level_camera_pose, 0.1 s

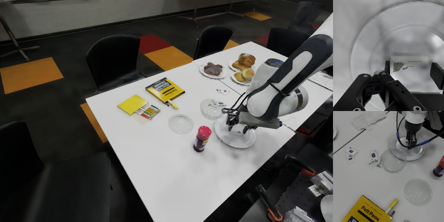R 367 597 475, 0 100 0, -98 0 18, 63. Camera 618, 5 72 69, 100 -7 0
R592649369500600500402500518063

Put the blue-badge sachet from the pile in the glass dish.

hold
